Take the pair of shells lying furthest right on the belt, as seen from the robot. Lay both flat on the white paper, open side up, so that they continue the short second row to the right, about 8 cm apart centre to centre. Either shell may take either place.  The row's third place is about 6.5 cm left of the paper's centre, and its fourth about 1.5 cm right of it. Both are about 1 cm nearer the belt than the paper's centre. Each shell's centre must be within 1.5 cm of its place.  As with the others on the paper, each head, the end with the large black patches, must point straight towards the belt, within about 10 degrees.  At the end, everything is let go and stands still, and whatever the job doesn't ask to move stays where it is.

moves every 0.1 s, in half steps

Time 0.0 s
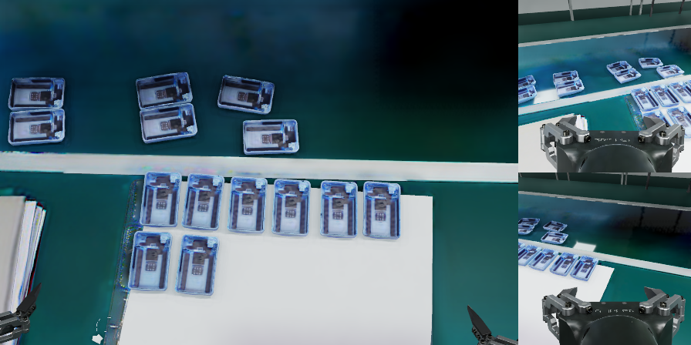C569 R583712282478560577596501526102e574668138 L412708289523558578595502470102e408661142

L516500521497508504490
L534502544494516507489
L546502556493522510481
L550506554493522508487e388494585
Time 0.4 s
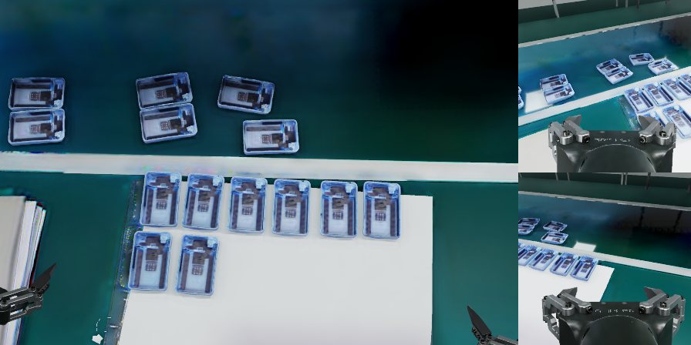C569 R583712282478560577596501526102e574668138 L418708298529562572591505459086e394664153

L547504549494520507492e391480588
L547510544493520510487
L552512546492522511489
L554510550491522509492e384428634
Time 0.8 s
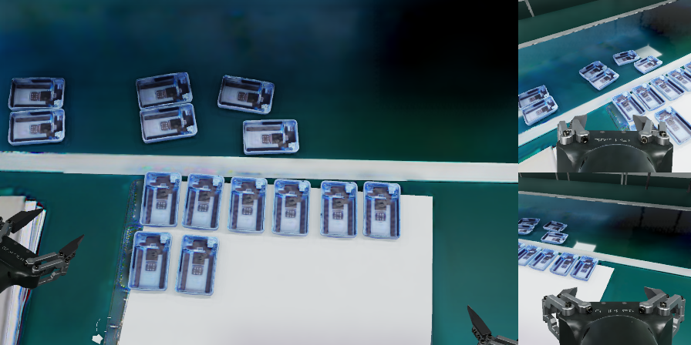C569 R583712282478560577596501526102e574668138 L429709308536568564584508446072e374659174

L532510531494516507500e419434597
L533512529495516509488
L547516535493518508488
L553510548493522510492e445420651
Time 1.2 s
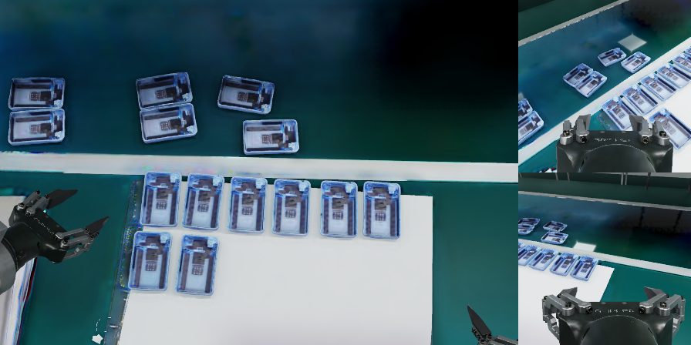C569 R583712282478560577596501526102e574668138 L439711315540572557576509435061e361649196

L532512531494514507500e458414614
L527514529495514509489
L547520531491518509489
L552514546493522512492
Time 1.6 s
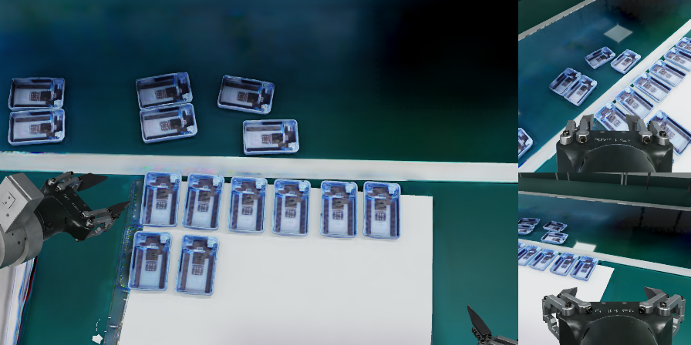C569 R583712282478560577596501526102e574668138 L447713321542576549568510427050e357639217

L541512536495516509500e509488595
L546516538493518510488e513472609
L552520540492522511489e522462622
L561522545490524511492e533458632
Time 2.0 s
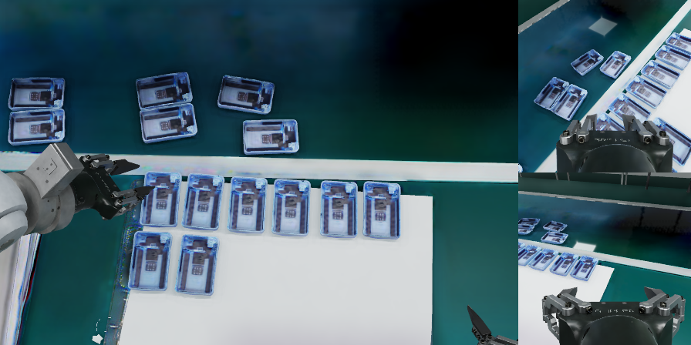C569 R583712282478560577596501526102e574668138 L457716328544580540558509419040e360636236

L541516536494518511500e529464601
L537516538494518511488e534468592
L545524534492520511489
L555522543493520510492
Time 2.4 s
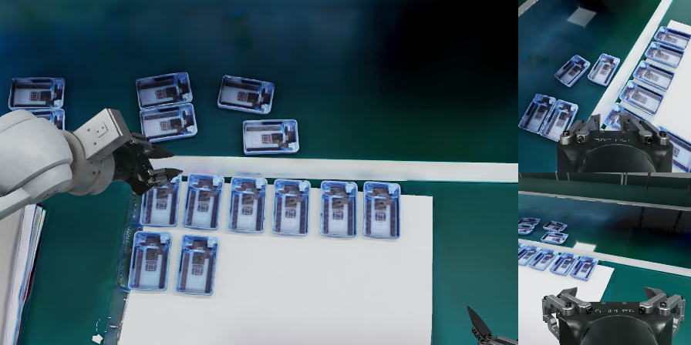C569 R583712282478560577596501526102e574668138 L468719334544585530544509411029e368631256

L530518530494512507500
L531518530494514507500
L543526531493518510500e560476576
L561526536493520510500e577468590
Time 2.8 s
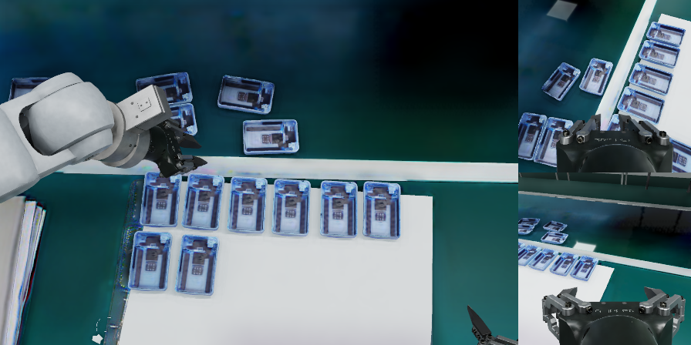C569 R583712282478560577596501526102e574668138 L476723339543588522534507406028e377629269

L531518530497512508500
L529522529496512506500
L542530529493518508500
L557532533493520510500e594476569
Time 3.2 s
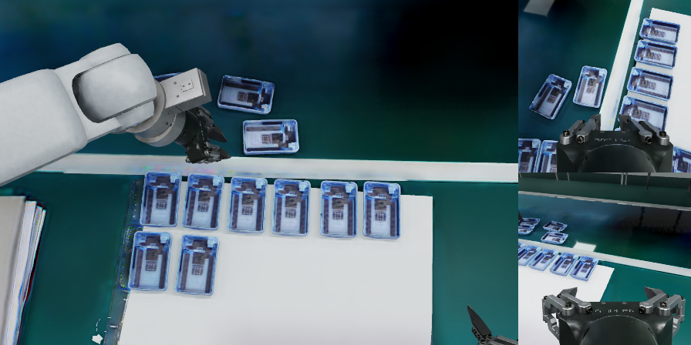C569 R583712282478560577596501526102e574668138 L487728344540591511520503402028e392626282

L532522531497512508500e571470548
L517524523497510508500
L514528516496510506500
L520528510497510504500
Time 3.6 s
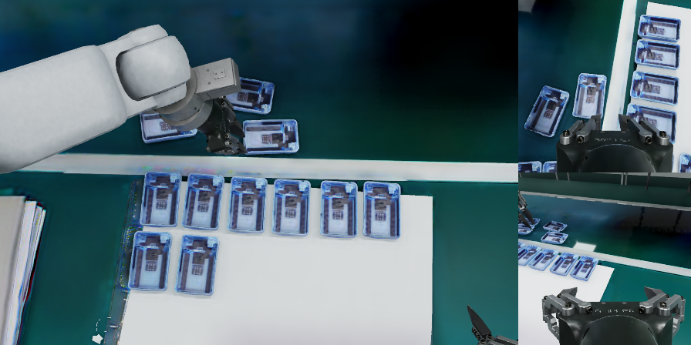C569 R583712282478560577596501526102e574668138 L493733348537593506511502401028e404623290

L513524509497508504500e545490521
L511520508497506504500e542486518
L507512510500504504500
L504512509499504503500
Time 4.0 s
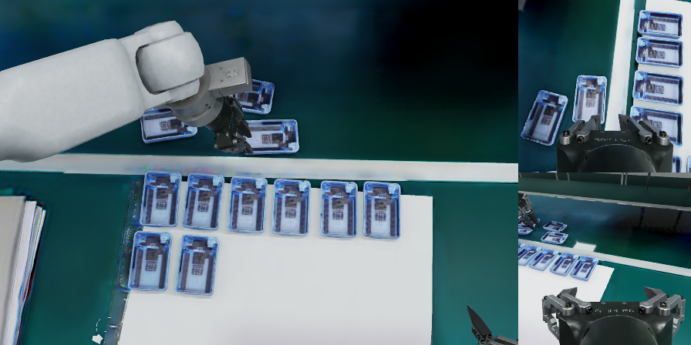C569 R583712282478560577596501526102e574668138 L495736349535594503507501400028e411622293

L508512503
L506512504498504501500
L505512502e528488509
L506510504499504503500e531486510
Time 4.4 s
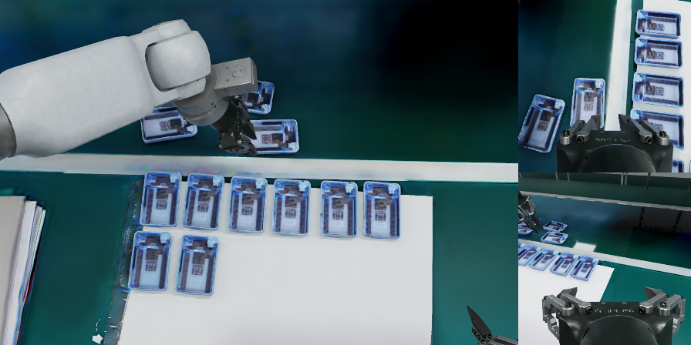C569 R583712282478560577596501526102e574668138 L497738349535594501505499400028e415622294

L501506506
L500502504
hold
hold
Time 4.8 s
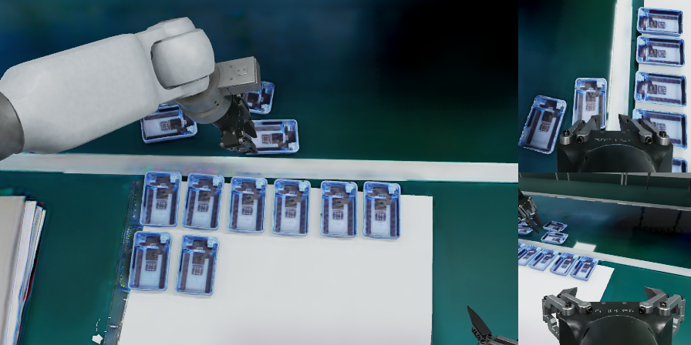C569 R583712282478560577596501526102e574668138 L497739350534594501504500400028e418621295

hold
L507522506
L514544511500502500500
L517552508
L511546508
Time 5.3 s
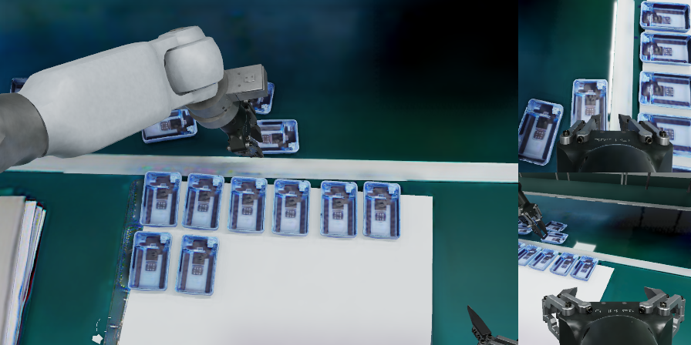C569 R583712282478560577596501526102e574668138 L500746351534594500503499400028e422626296

L510536507
L509532505
L506522504
L504516503
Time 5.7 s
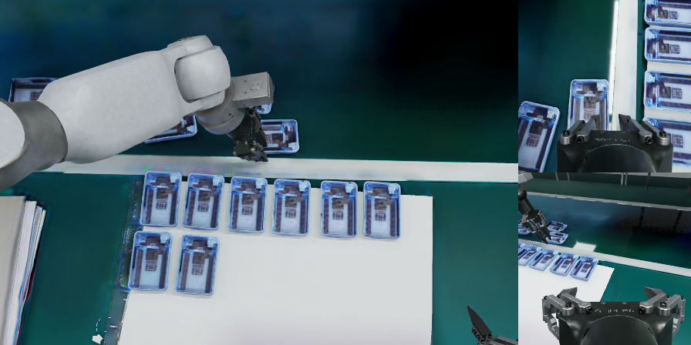C569 R583712282478560577596501526102e574668138 L502752352534594500503499400028e426630296

L502508504500502500472
L501504502500502500472
L501500502500500500482
hold
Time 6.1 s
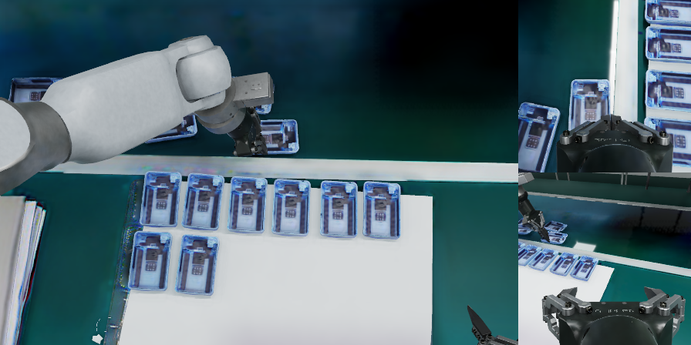C569 R583712282478560577596501526102e574668138 L502753352534594500502499400002e426630296

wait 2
L500482500
L499464498
L499442494
L498432486
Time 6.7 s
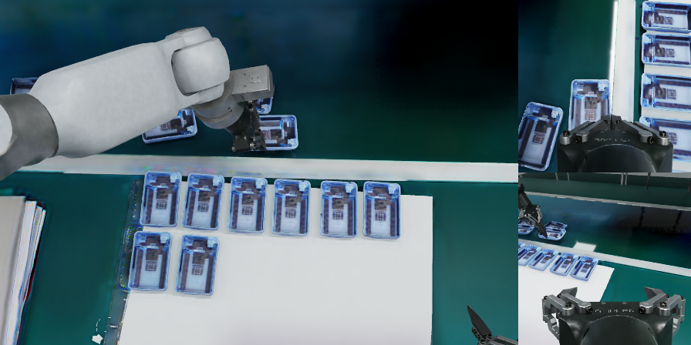C569 R583712282478560577596501526102e574668138 L501745351533594500503499400002e424626296

L501456488e473478495
L504484494e488498497
L503502492
hold
